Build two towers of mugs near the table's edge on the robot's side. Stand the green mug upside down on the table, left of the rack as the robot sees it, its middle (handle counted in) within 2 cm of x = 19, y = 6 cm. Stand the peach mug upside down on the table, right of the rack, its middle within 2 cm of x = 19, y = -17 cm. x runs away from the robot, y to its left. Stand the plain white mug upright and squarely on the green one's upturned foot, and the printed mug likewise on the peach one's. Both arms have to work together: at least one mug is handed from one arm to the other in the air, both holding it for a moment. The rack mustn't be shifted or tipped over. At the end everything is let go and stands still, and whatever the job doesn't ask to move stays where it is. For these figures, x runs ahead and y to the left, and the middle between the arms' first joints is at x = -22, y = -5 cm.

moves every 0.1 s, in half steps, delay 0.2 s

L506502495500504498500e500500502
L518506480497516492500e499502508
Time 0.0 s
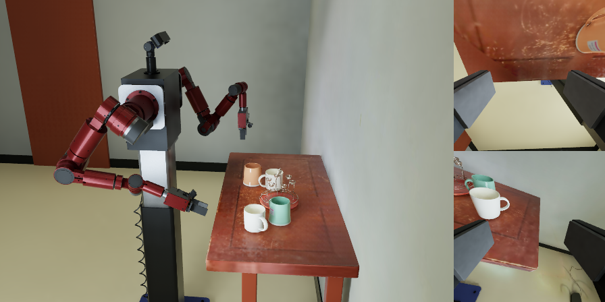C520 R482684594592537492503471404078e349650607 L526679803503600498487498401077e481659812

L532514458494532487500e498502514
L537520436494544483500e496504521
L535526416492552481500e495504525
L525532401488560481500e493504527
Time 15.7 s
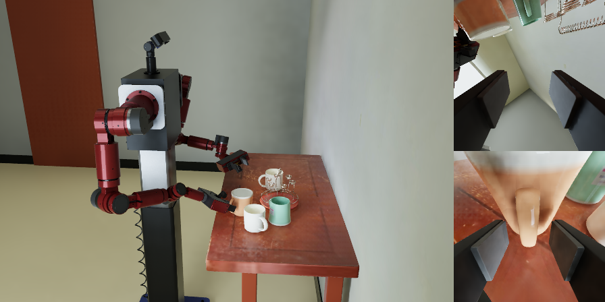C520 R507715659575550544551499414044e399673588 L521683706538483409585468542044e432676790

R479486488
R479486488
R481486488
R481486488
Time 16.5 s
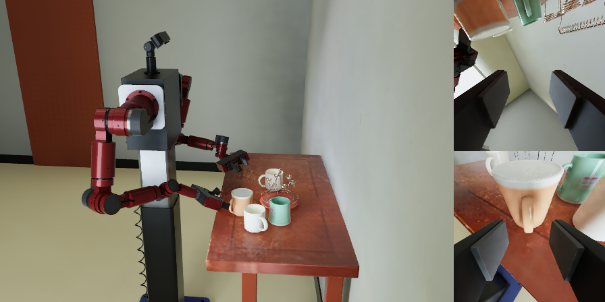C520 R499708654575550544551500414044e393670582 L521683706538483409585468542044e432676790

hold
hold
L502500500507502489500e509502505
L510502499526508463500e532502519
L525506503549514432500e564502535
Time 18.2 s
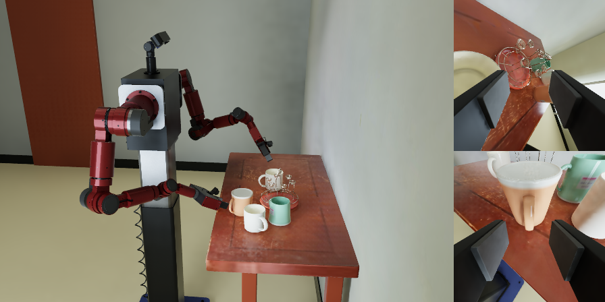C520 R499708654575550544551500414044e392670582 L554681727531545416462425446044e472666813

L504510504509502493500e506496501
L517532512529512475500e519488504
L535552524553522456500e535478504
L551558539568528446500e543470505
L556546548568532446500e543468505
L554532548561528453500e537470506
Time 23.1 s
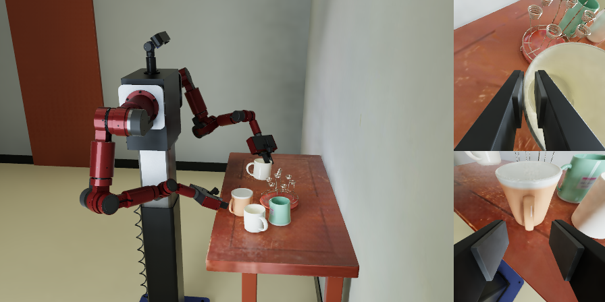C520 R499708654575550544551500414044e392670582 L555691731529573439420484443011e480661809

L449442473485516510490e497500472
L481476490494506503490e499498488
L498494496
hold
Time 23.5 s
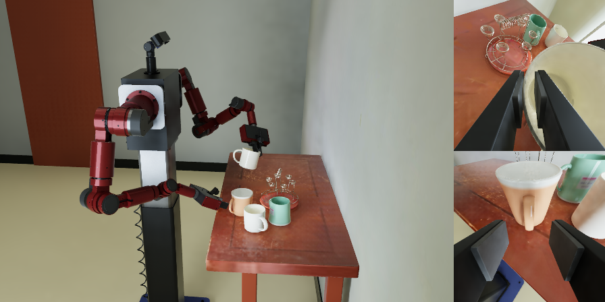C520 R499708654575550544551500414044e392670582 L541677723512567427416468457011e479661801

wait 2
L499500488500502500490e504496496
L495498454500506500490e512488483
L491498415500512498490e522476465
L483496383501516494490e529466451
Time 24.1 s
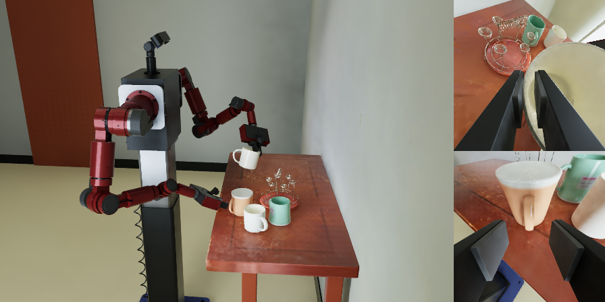C520 R499708654575550544551500414044e392670582 L541677720511567427415468458011e480660800

L473496364505518489490e532456442
L466498357509520487490e533446434
L465500365510522483490e531440430
L468500379510520477490e523438433
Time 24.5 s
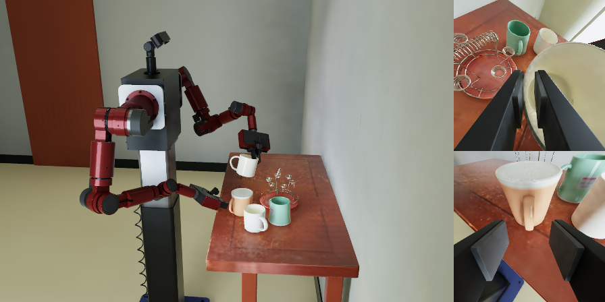C520 R499708654575550544551500414044e392670582 L536677695506569427409473468011e486652790

L475502398511516475490e517442440
L481502422510512477490e510446449
L490498445508510481490e506458461
L495498470505506487490e503474475
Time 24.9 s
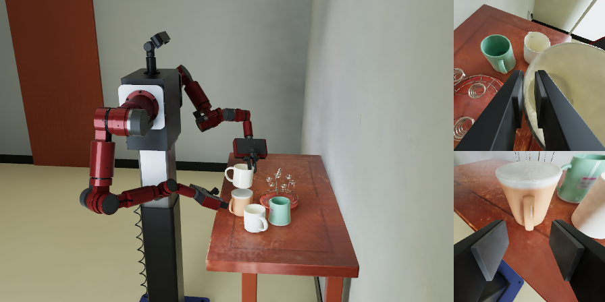C520 R499708654575550544551500414044e392670582 L530678669509573432402493479011e490640776

L498496486501502494490e501490492
hold
hold
hold
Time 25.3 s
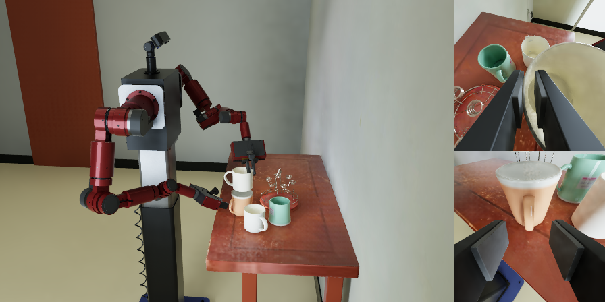C520 R499708654575550544551500414044e392670581 L529678665511574434402499481011e491635772

hold
R504494498 L500512502502500502490
R505488493 L498524502
R505486491 L498526502504502502490
R507484489 L498518502e478516482
R509480487 L500508498e476520483
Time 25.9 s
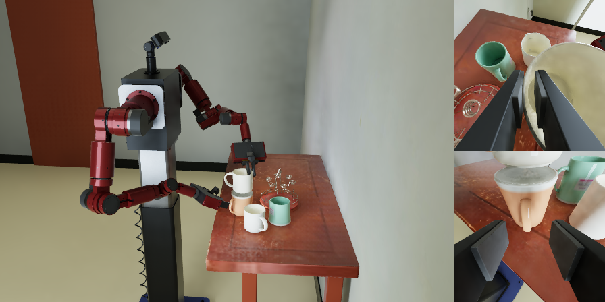C520 R499706653575550544551500414044e393669580 L529682666510576435402498482011e490636771

R511478487 L493506495
R511478487
R511476487 L498502500500500500534
R511478487 L498502500500500500534
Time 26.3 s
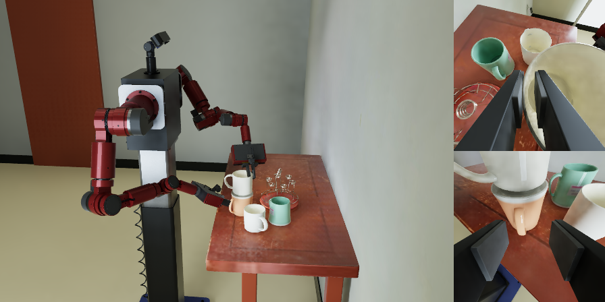C520 R501703651574551544551500414044e396668577 L529683666510576435402498482011e488638769

R511478487 L500502500500500500522
R511478487
R505486491 Le489508493
R507486491 L498490504e492508497
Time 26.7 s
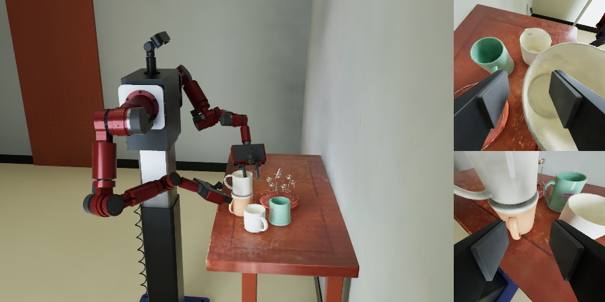C520 R503698648574551544551500414044e399667573 L529683666510576435402498482044e487638769

R509480487 L494478505
R510476485 L501474510
R511478487 L503474510
R511478487 L503474510
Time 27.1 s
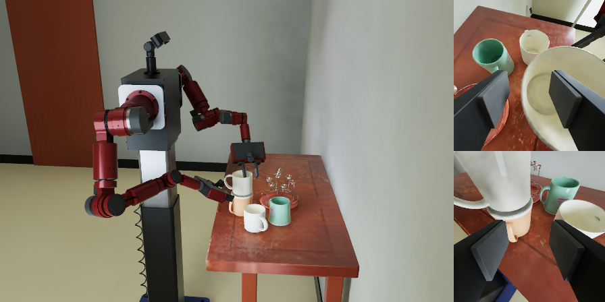C520 R505694645574551544551500414044e401666570 L529680666510576435402498482044e487639769

R511476487 L501474510
R510476485 L501474510
R511478487 L501474510
R507488493 L503486506
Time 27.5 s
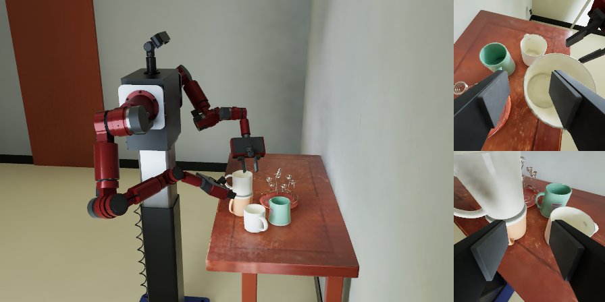C520 R507689642574551544551500414044e404664566 L528674669510576435402498482044e488638771

R502496498 L504496504
L504500502
hold
hold
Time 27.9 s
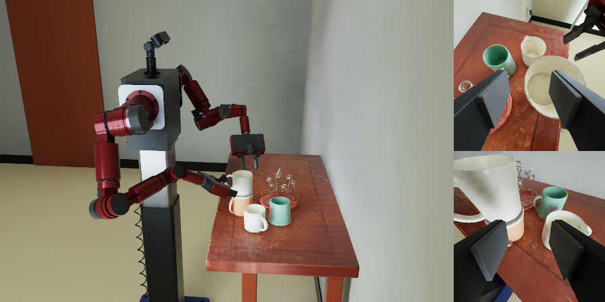C520 R508687641575550544551500414044e406663565 L528672669510576435402498482044e489638771

hold
hold
hold
hold
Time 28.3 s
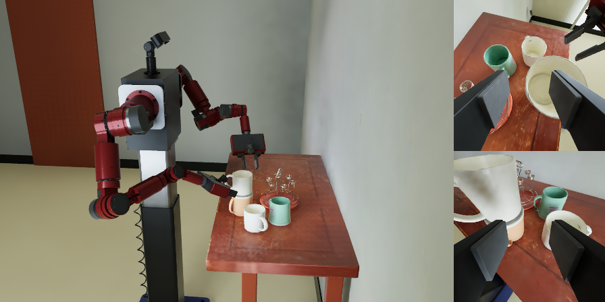C520 R508687641574550544551500414044e406663565 L529672669510576435402498482044e489638771

R510502497498504500500e505504506
R535506486496510498500e518512518
R568508474494516499500e536522534
R595510463492522499500e554528550
R608506462492528501500e570528565
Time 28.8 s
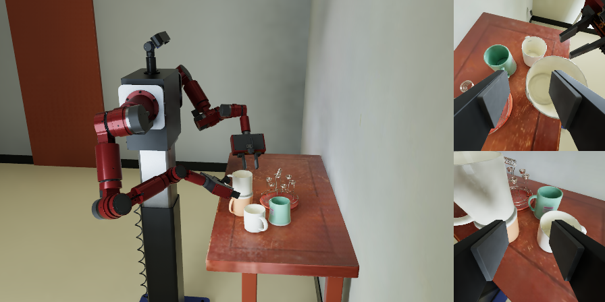C520 R515689637577552536544496410044e410665570 L529672669510576435402498482044e489638771

R617506463492532505500e583524577
R614502473493530507500e592516588
R605500486495530511500e595504594
R589500504498526516500e593492596
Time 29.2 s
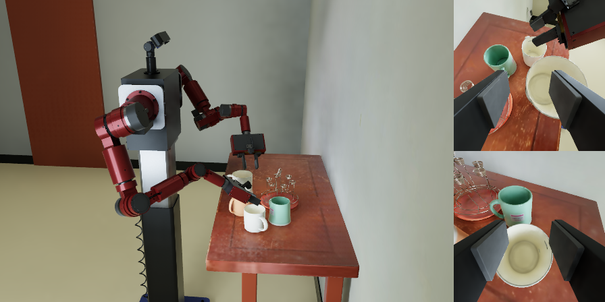C520 R538692628581557514523490403044e425669584 L529672669510576435402498482044e489638771

R569500521500520518500e585482595
R552498536500516520500e577474592
R535496544500512520500e566468583
R523494548500508516500e550470569
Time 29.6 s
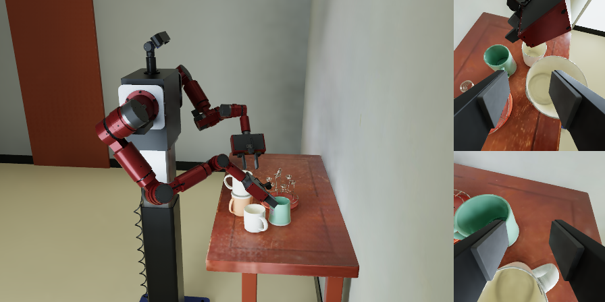C520 R552694629574567500509490401044e441668601 L529672669510576435402498482044e489638771

R513496541499504512500e534474551
R505494528501500508500e519484530
R502496514e507494511
R500498504
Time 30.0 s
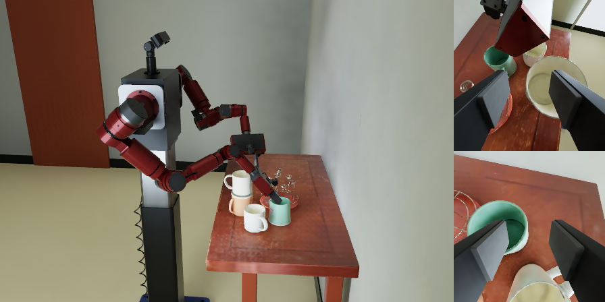C520 R556694637565576496505490401044e451662614 L529672669510576435402498482044e489638771

hold
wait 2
R506510499
R514520498500502500500
R516524498
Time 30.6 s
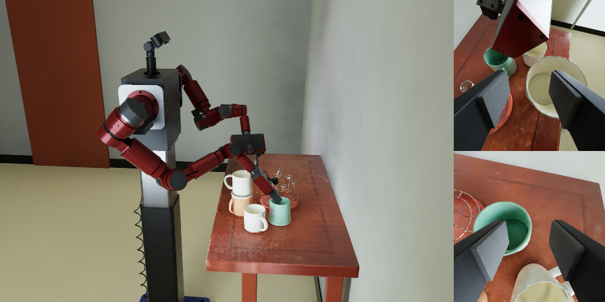C520 R557694637565576496505491401044e452662615 L529672669510576435402498482044e489638771

R508514499
R506514499
R512522501
R514524498
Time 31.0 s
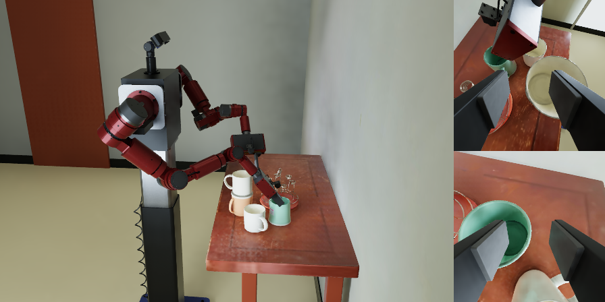C520 R559698637565576496504491401044e452661615 L529672669510576435402498482044e489638771

R512524499
R512522499
R506512499
R504508500500500500486
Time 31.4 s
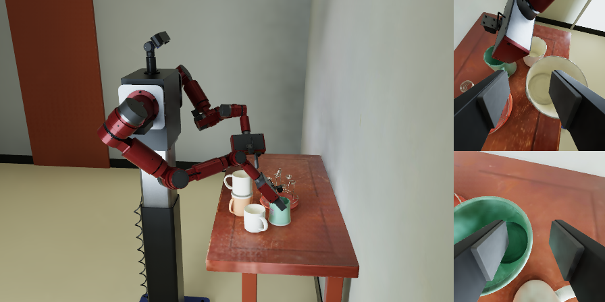C520 R562703637565576496504491401044e453660615 L529672669510576435402498482044e489638771

R506512501500500500486
R504508502500500500465
R502502500500500500468
R500500500500500500485
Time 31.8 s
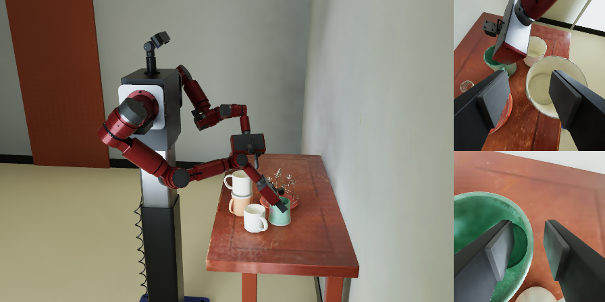C520 R563705637565576496504490401023e454660616 L529672669510576435402498482044e489638771

R500500500500500500490
R500500500500500500490
R500500500500500500490
R498490496
R497478490
R496474486e504500479
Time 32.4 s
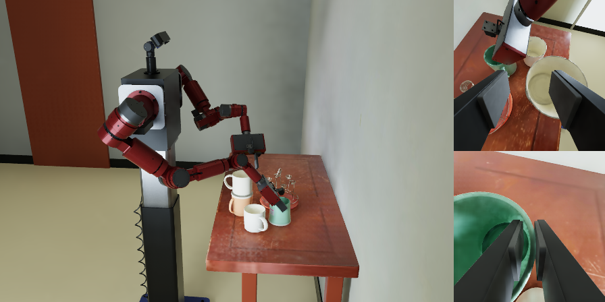C520 R563705637565576495504490401011e454660615 L529672669510576435402498482044e489638771

R496474486e504500477
R498474484
R498476486
R497478488
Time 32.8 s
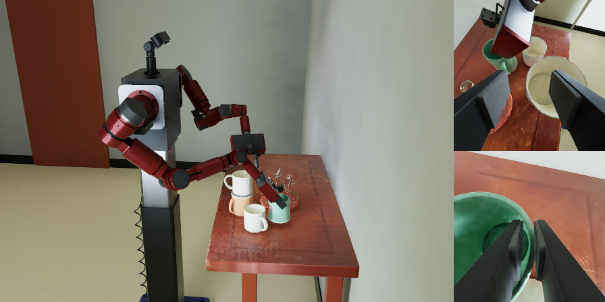C520 R562700634565576496504490401011e454660612 L529672669510576435402498482044e489638771

R499488492
R502496498
hold
hold
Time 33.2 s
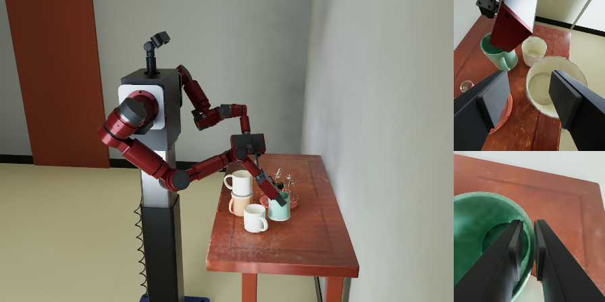C520 R561697632565576496504490401011e454660611 L529672669510576435402498482044e489638771

hold
R506490501503500494490e495504494
R521462504518502480490e488510479
R531424505532500466490e479516458
R531384505543498455490e469520441
R516348502550496446490e460522432
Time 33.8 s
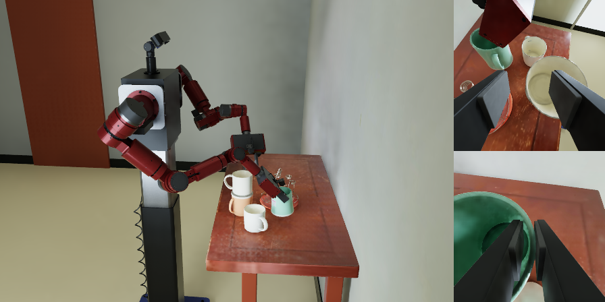C520 R566687634576565505504503400010e451662606 L529672669510576435402498482044e489638771

R492326499552490444490e454520427
R466322498551486448490e452516429
R445334498543484455490e455510437
R442370500530484464490e462506452
